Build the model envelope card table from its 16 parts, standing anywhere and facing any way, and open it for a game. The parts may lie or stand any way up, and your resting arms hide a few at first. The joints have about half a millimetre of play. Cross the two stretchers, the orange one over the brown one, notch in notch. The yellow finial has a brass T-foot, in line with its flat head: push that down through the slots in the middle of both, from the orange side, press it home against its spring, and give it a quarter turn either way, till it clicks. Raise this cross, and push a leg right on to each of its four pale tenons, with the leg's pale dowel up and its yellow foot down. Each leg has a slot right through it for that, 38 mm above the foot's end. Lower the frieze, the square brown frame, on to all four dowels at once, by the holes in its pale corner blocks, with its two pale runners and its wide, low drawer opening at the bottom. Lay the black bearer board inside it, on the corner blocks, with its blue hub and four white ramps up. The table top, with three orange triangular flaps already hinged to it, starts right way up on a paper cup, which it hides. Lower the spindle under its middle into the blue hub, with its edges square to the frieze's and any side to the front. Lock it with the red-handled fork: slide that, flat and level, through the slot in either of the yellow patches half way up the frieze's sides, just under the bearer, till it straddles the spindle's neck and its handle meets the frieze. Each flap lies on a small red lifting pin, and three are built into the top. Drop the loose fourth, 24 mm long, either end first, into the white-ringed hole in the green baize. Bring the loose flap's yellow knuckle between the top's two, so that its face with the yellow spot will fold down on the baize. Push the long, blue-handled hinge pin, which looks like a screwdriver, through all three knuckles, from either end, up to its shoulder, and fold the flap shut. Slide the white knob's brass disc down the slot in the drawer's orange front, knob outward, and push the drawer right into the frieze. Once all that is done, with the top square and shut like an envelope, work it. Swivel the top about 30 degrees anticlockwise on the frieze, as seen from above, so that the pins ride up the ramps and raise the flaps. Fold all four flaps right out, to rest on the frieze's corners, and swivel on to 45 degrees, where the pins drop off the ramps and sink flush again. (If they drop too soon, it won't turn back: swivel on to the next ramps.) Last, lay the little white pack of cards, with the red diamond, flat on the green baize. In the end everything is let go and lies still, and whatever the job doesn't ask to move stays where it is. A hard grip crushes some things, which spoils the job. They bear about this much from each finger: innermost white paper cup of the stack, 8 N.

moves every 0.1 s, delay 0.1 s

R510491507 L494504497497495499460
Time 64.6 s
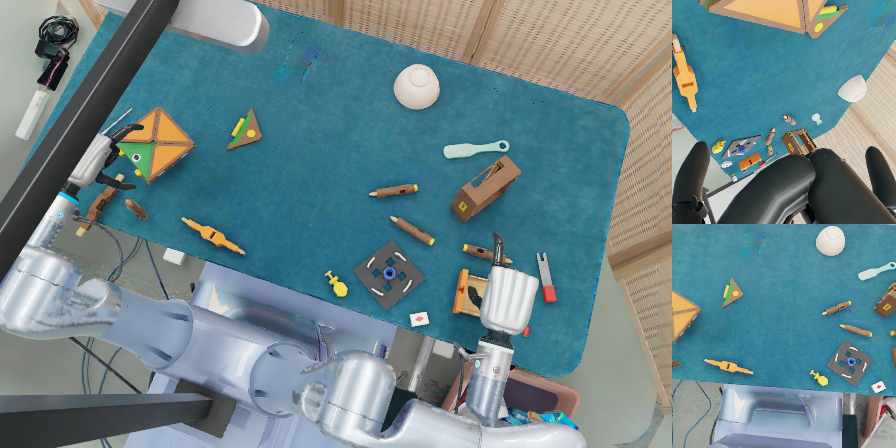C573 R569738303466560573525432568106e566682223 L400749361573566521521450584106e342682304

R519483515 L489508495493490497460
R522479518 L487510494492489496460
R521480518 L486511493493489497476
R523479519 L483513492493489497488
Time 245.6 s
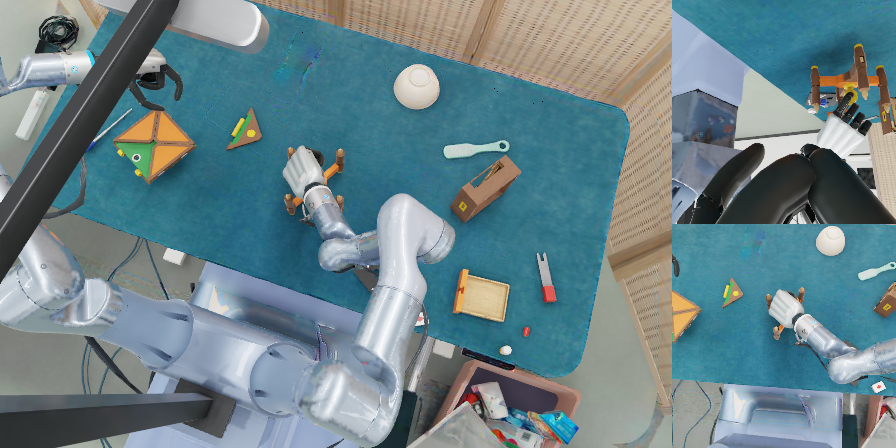C573 R489780363512598512429500571015e532686303 L415742388551564443574500567028e369663335

R498504501 L482493499
R499504501 L486494499
R500503501 L488496499
R500502500 L490496500
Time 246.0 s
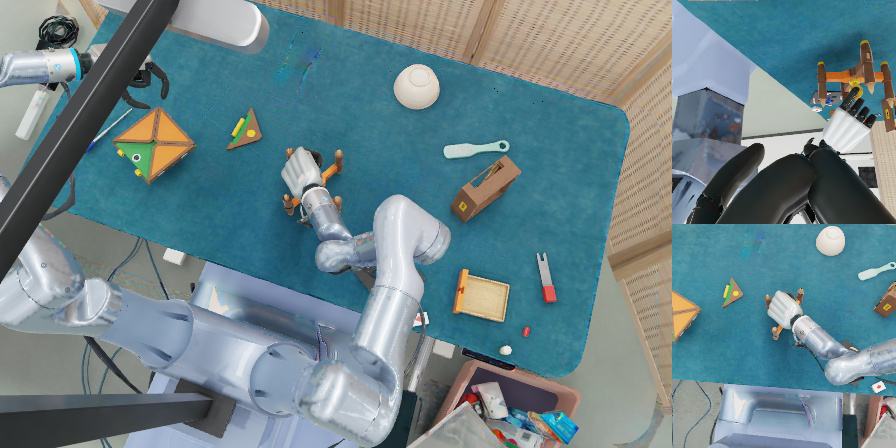C573 R489781364513598513430500571015e531688303 L410740387551565444574500567028e367663334

R500502499 L491497500
R500503499 L492497500
R500503500 L492498499
R501502500500501500490 L492498499
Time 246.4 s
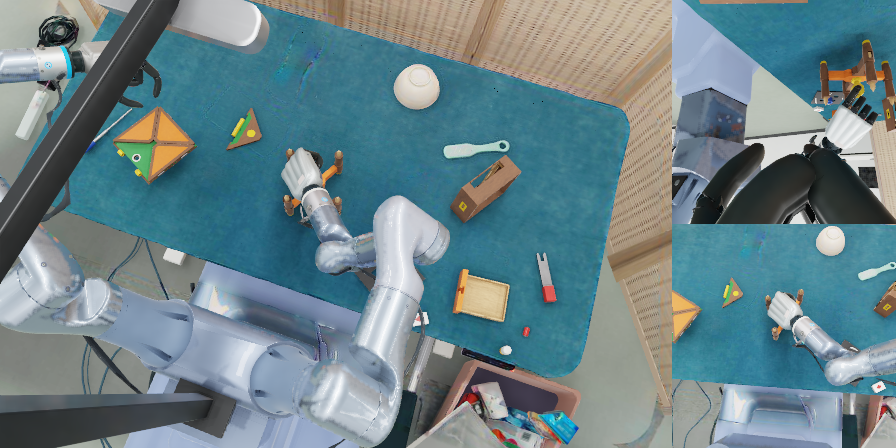C573 R489782364513598513430500571015e531688303 L407738387551565444574500567028e366664334

L495499499
L498500499
hold
hold
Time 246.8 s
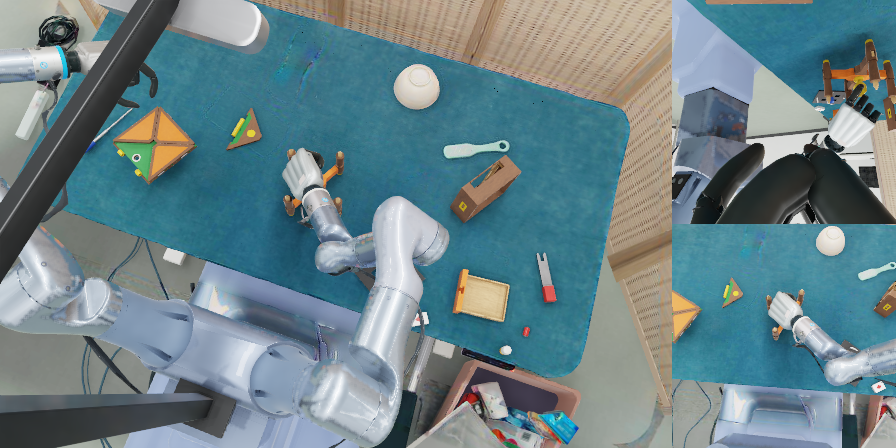C573 R489783364513598512431500572015e531689303 L406738387551565443574500567028e366664334

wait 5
R500503500
R500506500
R501508501499500501490
R501506501
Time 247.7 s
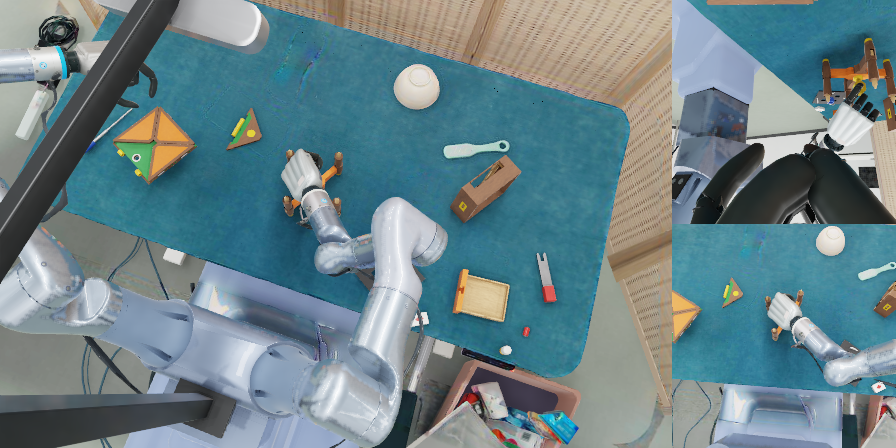C573 R488784364512599512430500572015e530690303 L405738387551565444574500567028e366664333

R502504500
R501504500
R501504500
R501502500
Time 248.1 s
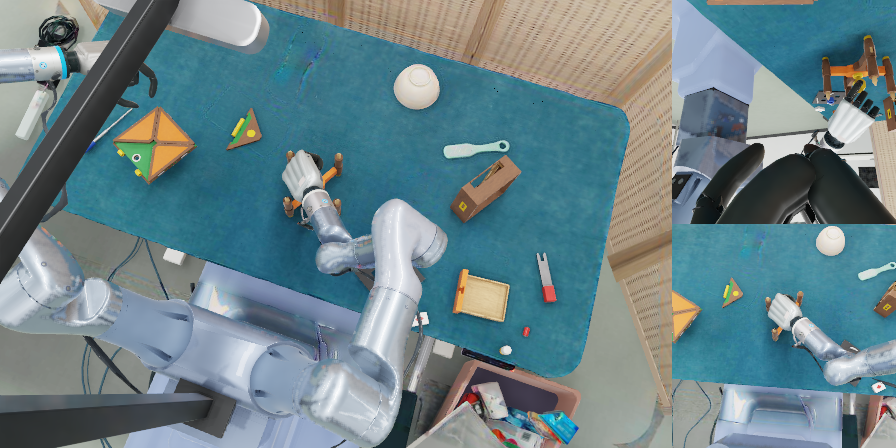C573 R489786364512599512430500572015e530691303 L405738387551565444574500567028e366664333

hold
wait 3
R501501500500501500522
R501500500500500500522
R501500500500500500515
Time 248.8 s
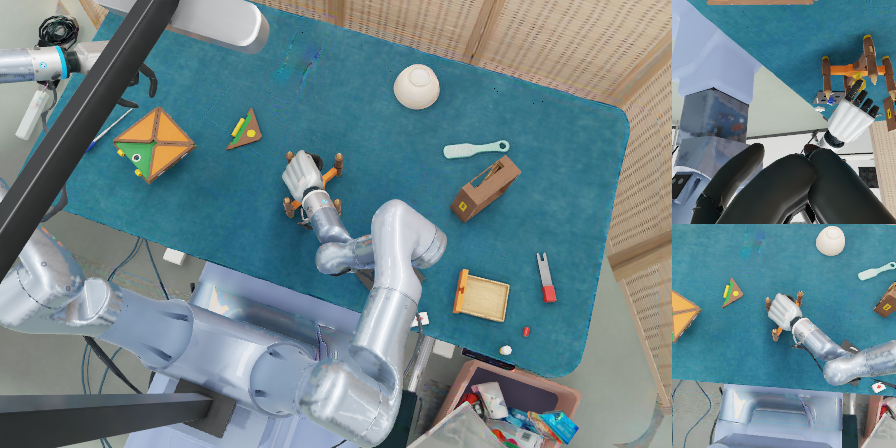C573 R489786364512599512430500572026e530692303 L405738387551565444574500567028e366664333

R501500500500500500505
hold
hold
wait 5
R500489500500500500540
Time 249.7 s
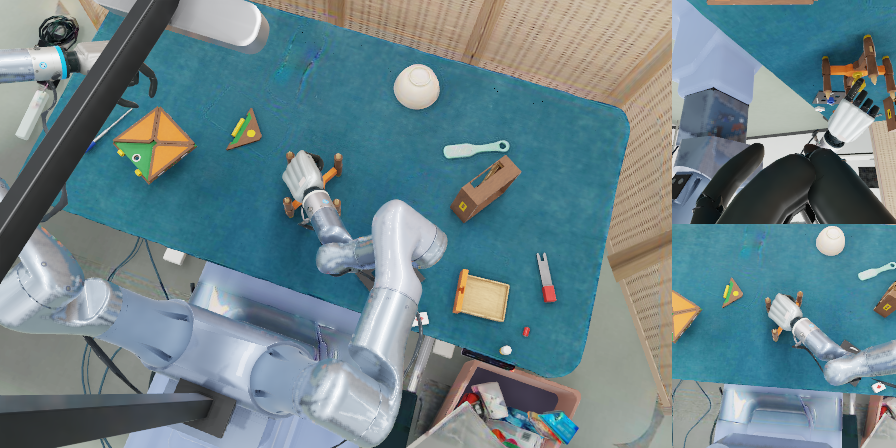C573 R489786364512599512430500572028e531690303 L405738387551565444574500567028e366664333

R499478499500500500540
R504466499502500499525
R511461497503501497508
R522467497503501496505
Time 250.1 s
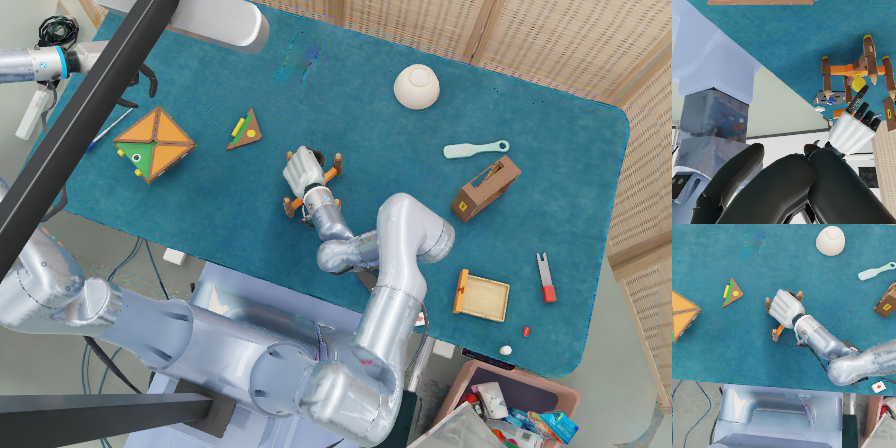C573 R492775363515598513431500573066e533683302 L405738387551565444574500567028e366664333

R527476497504501497500
R531483496504501496500
R533486495503501496500
R534486496503501496500
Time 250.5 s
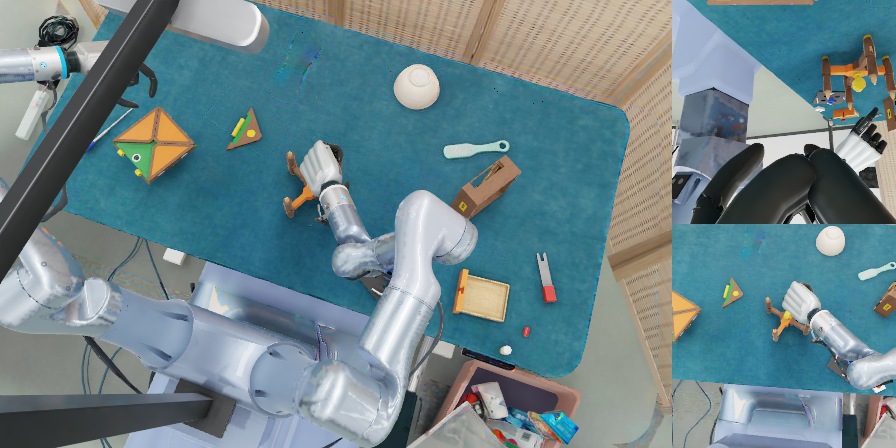C573 R503766361520596518432500573067e539675299 L405738387551565444574500567028e366664333

R535488496503502496500
R535489496503502496500
R536491495503501496500
R536491496504501496500
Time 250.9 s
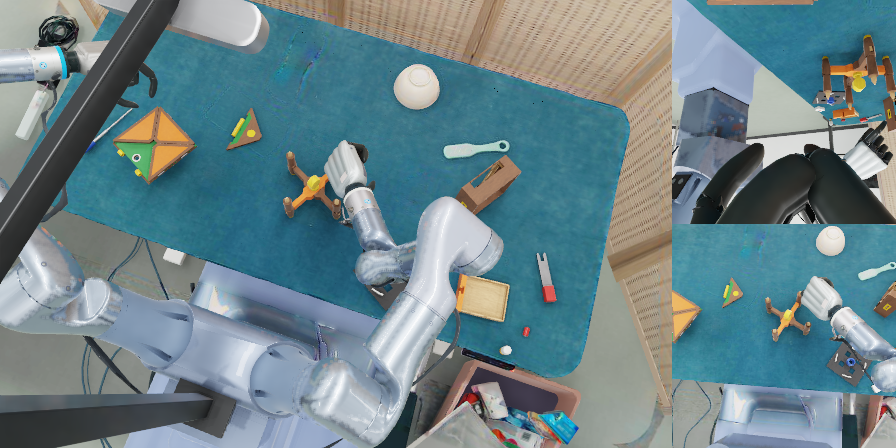C573 R517762360525594523433500574067e546671294 L405738387551565444574500567028e366664333

R536493496504502496500
R536493496503502496500
R537493497503502495500
R537494497504501495500
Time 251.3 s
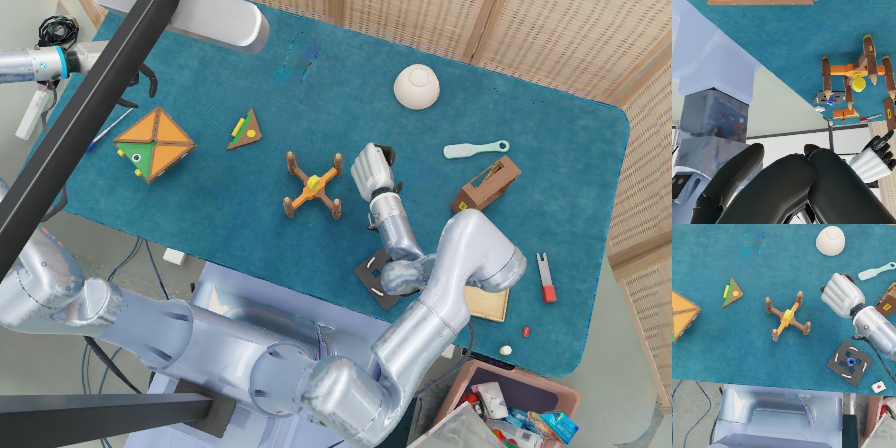C573 R531759358532591526435501576067e552669289 L405738387551565444574500567028e366664333

R537495497504501496500
R538496497503502496500
R538496498503502495500
R538497498504501495500
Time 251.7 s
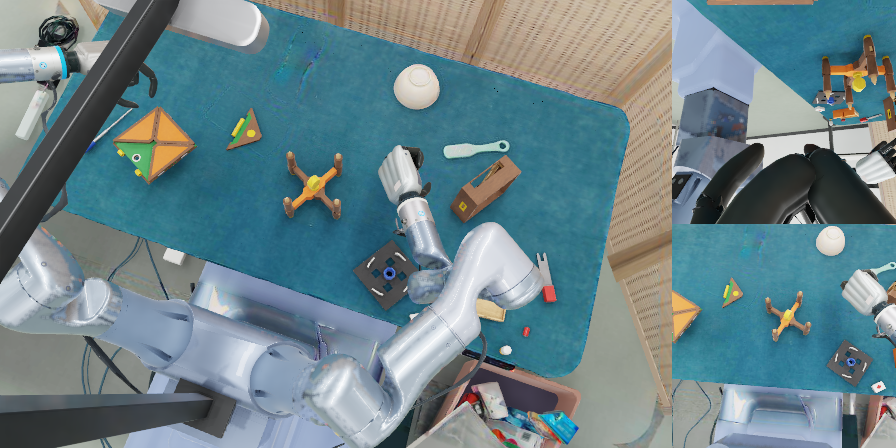C573 R546757357537588530436501577067e556669283 L405738387551565444574500567028e366664333

R538497497504501496500
R538499497504502496500
R538500498504502495500
R536501498503501495500
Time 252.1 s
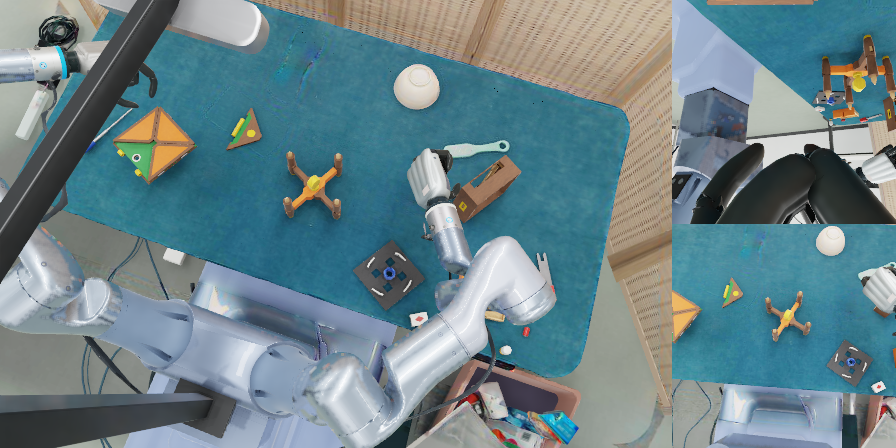C573 R561756356543584534438500578067e560671279 L405738387551565444574500567028e366664333

R536504499503501495500
R534506500503501496500
R529507499503501496500
R521505499503500497500
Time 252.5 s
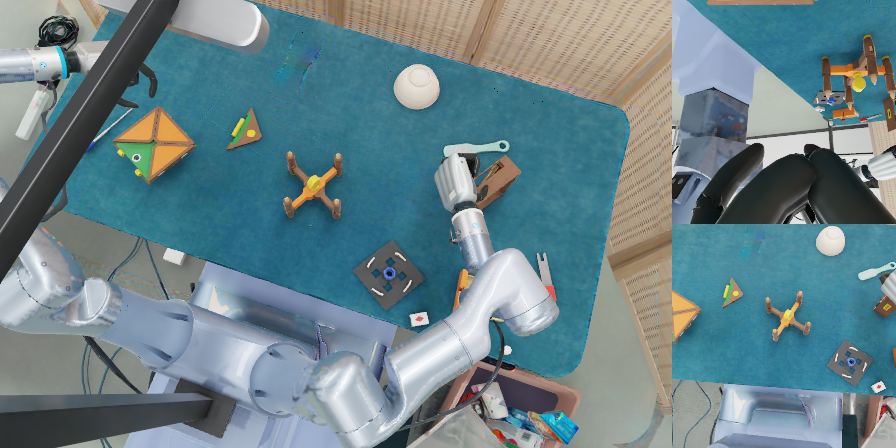C573 R574758356548579537439500579067e562676276 L405738387551565444574500567029e366664333

R514508501502500498500
R511510502
R508510502
R507508501501500499500
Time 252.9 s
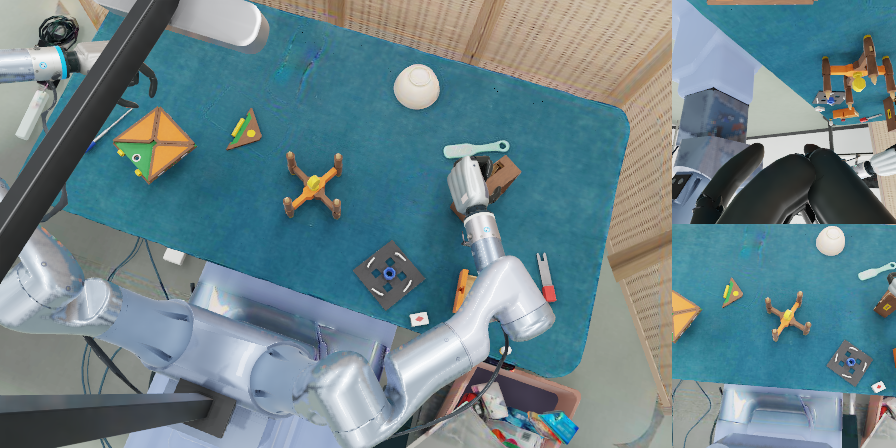C573 R580761356549578538439500579067e562681275 L405738387551565444574500567029e366664333

R505507501
R503507501
R503506501500500499500
R504507501
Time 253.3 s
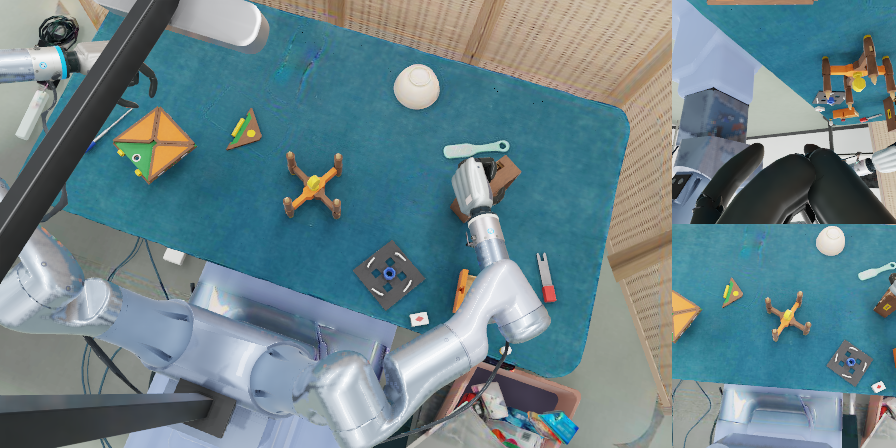C573 R582763357551577539439500579067e562685275 L405738387551565444574500567029e366664333

R504507501
R502504500
R499502499
R498502500
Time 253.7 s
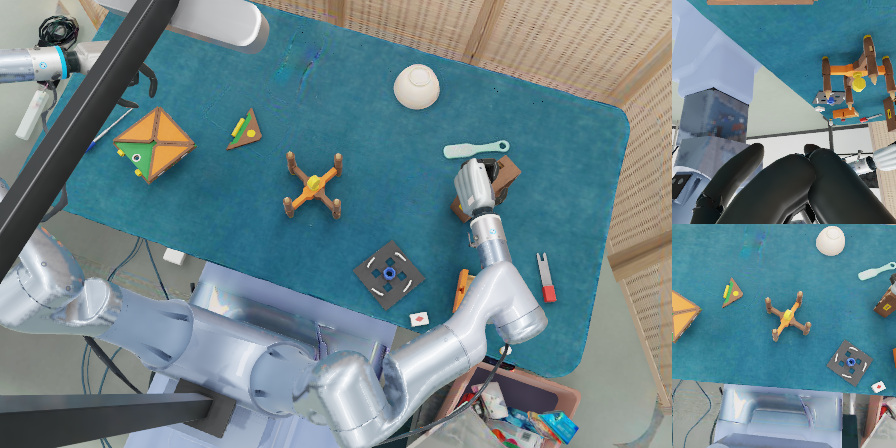C573 R583764357551577539439500579067e562687275 L405738387551565444574500567029e366664333

R499502500
hold
R498502500
hold
hold
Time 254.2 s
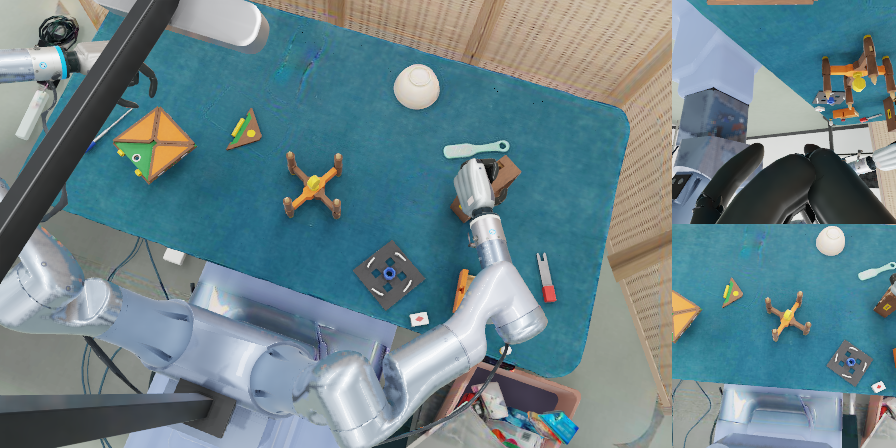C573 R583764357551577539439500579067e562687275 L405738387551565444574500567029e366664333

hold
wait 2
R502506502
R503511503
R504513502
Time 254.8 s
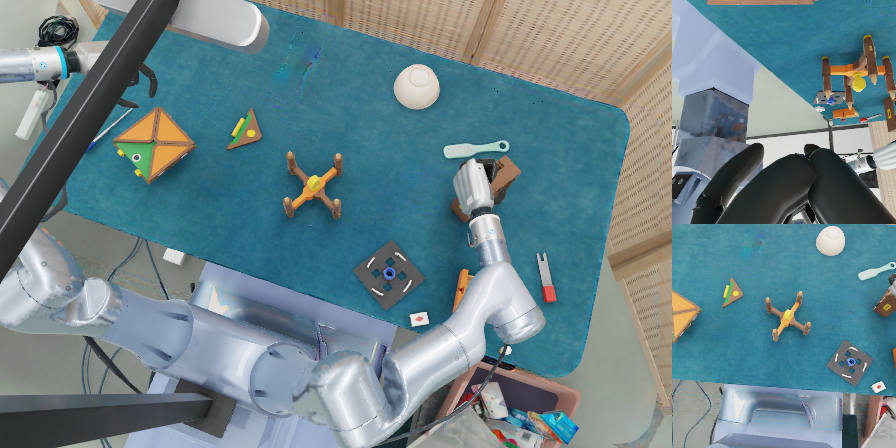C573 R583766357551577539439500579067e562689275 L405738387551565444574500567029e366664333

R503508501
R503506500
R503506501501501500500
R503508501
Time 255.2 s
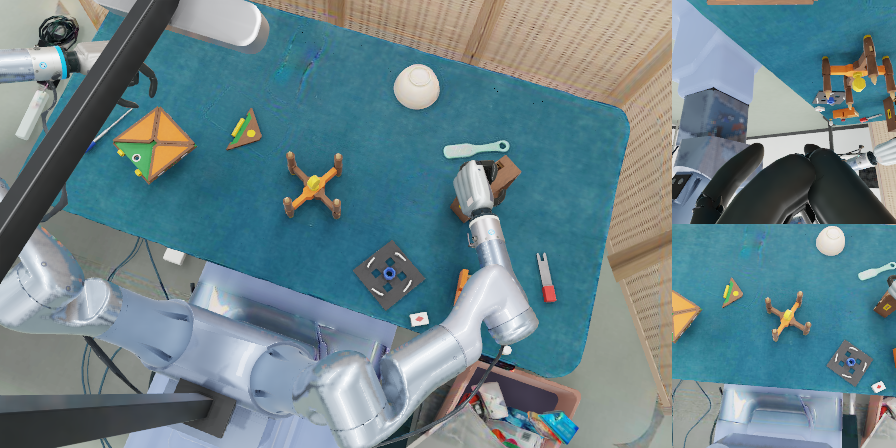C573 R584769358551577539439500579067e561693275 L405738387551565444574500567029e366664333

R502506501
R502505501
R502506501
R502505501
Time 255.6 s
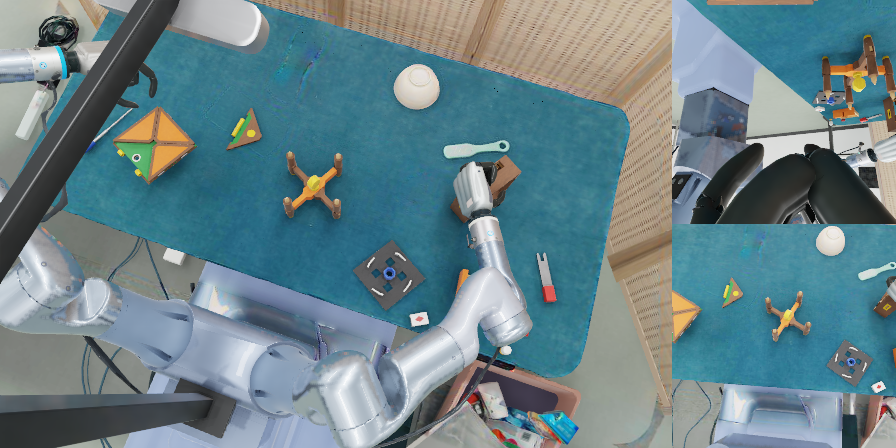C573 R585772358551577539440499580067e560696275 L405738387551565444574500567029e366664333

R502502500
hold
hold
hold
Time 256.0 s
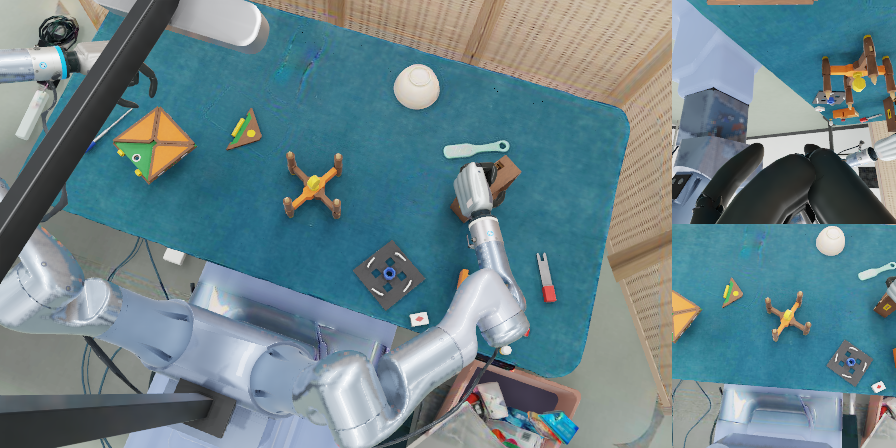C573 R585773359551576539440499580067e560697275 L405738387551565444574500567029e366664333

hold
R500500500500500500460
R500500500500500500460
R500500500500500500460
R500500500500500500460
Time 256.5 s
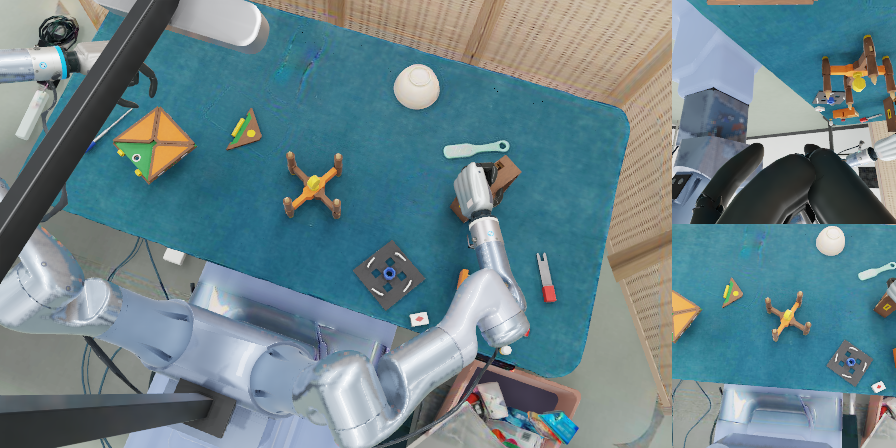C573 R585773359551576539440499580051e560697275 L405738387551565444574500567029e366664333

R500500500500500500460
hold
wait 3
R500488500
R500476500
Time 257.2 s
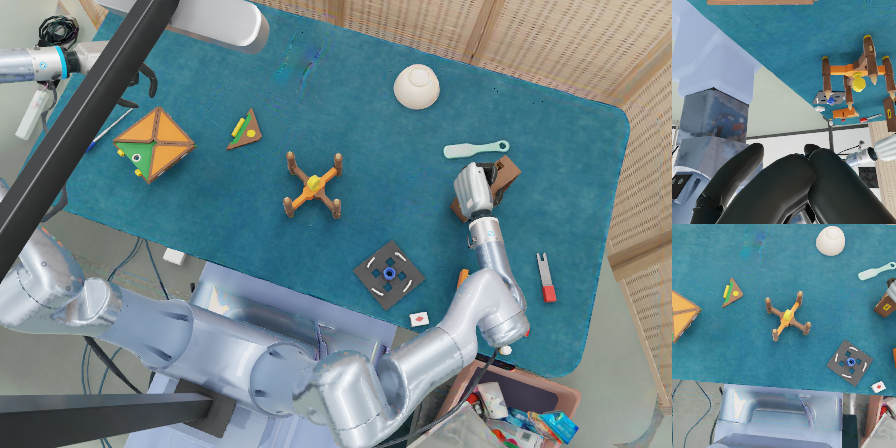C573 R585772358551577539440500580051e560694275 L405738387551565444574500567029e366664333

R500463502500498499490
R498458502499496498490
R493467501496490495490
R489478499494485493490
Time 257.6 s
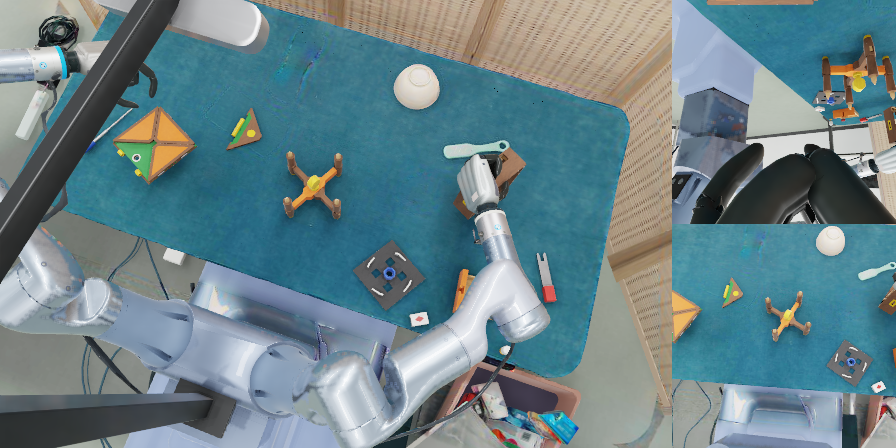C573 R583759358550577540434504575051e562682276 L405738387551565444574500567029e366664333

R486485497493484492490
R487485498494484491490
R484487499495483491490
R484488498495483490490
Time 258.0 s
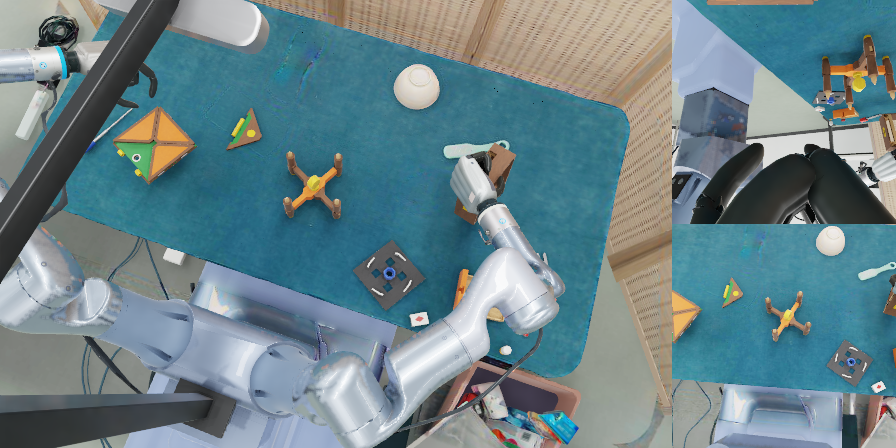C573 R577755356549576544420519557051e561673278 L405738387551565444574500567029e366664333

R484489498496484490490
R484490498496484491490
R482492498496483490490
R482491498497483490490
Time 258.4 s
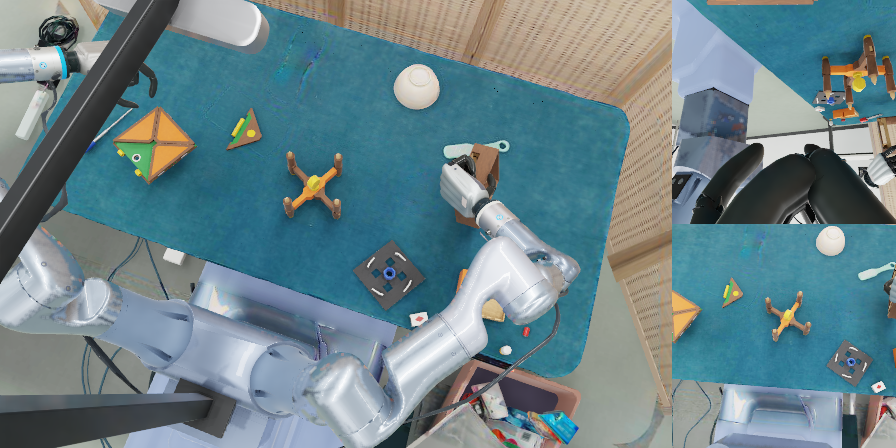C573 R570753354548573549413533535051e558668280 L405738387551565444574500567029e366664333

R481492498498484490490
R482493498499484489490
R480494498499484490490
R480494497499483490490
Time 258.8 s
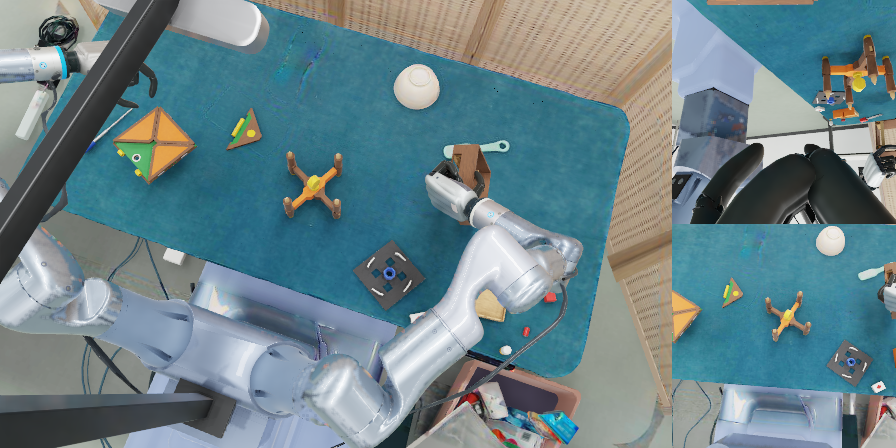C573 R562751353546567558413547514051e555663283 L405738387551565444574500567029e366664333

R479495497499483490490
R479495497500484490490
R479496497501484490490
R480497497501484489490
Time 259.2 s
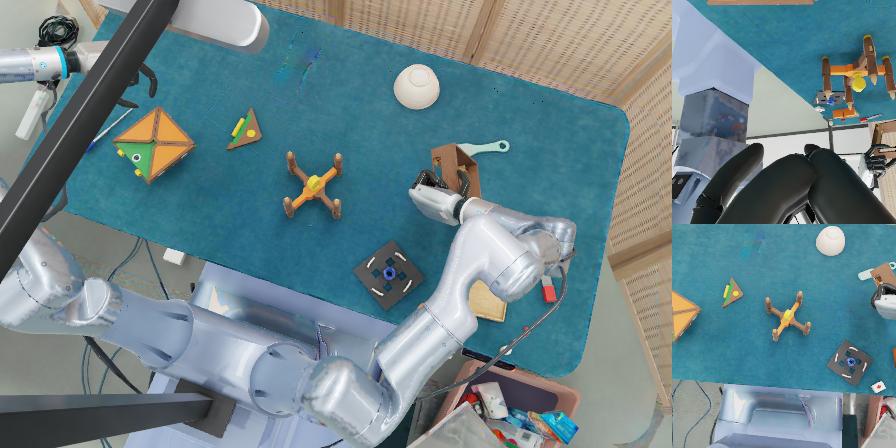C573 R553750351540562568420559493051e551659286 L405738387551565444574500567029e366664333

R479498497502484489490
R478497498503484490490
R478498497503484491490
R479498497503484490490
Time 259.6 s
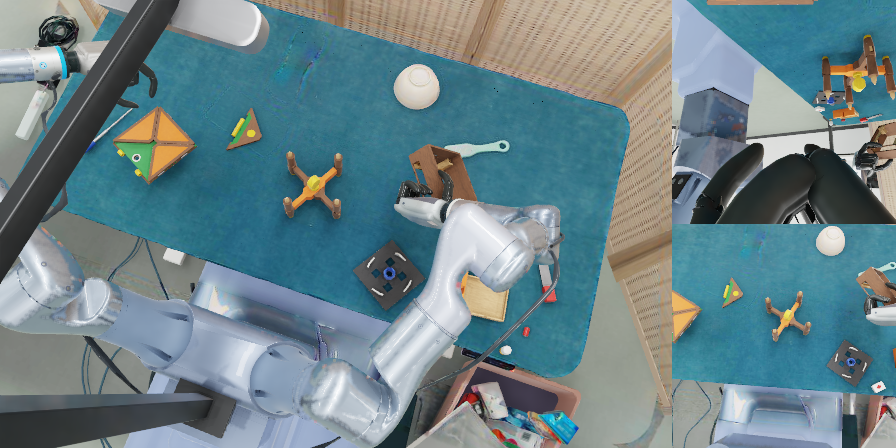C573 R544750349531554578433571478051e547655288 L405738387551565444574500567029e366664333

R478499497504484490490
R477499498505484491490
R477500497505485491490
R476499498506485492490
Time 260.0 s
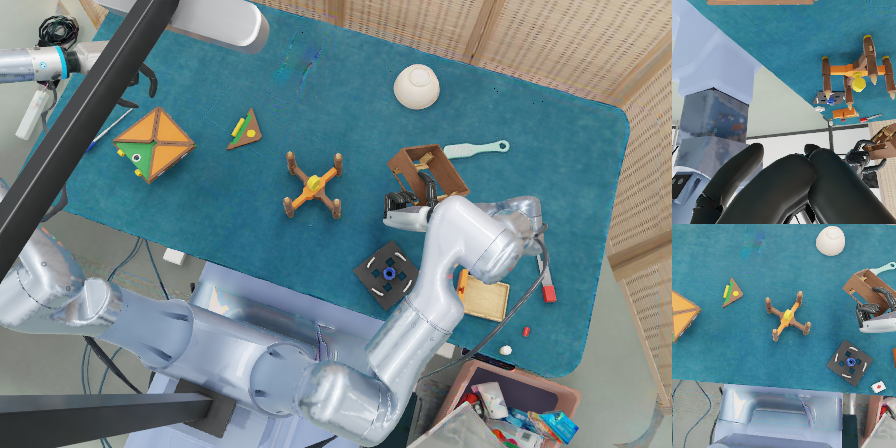C573 R536751347519545587450581469051e543652289 L405738387551565444574500567029e366664333

R475500498506484492490
R475501498507484492490
R474501499507484493490
R474501499507484494490
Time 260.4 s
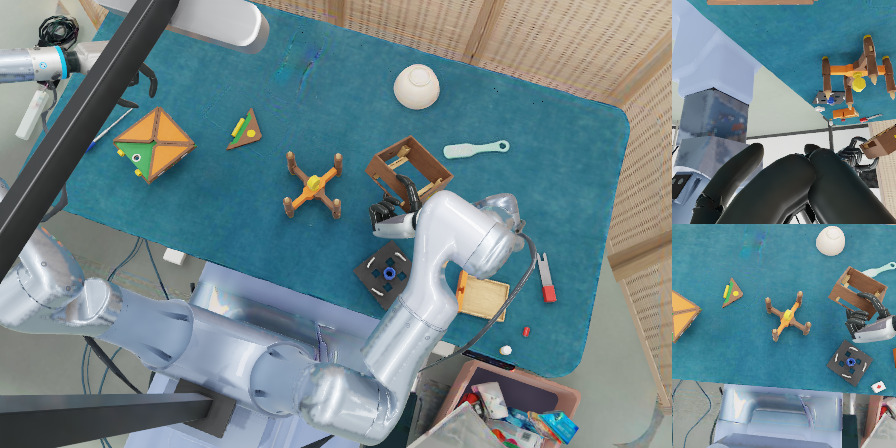C573 R526752346502536593468589467051e540649290 L405738387551565444574500567029e366664333

R473502499508484494490
R472503498508484494490
R471504498509484495490
R471504499509484495490e503503500
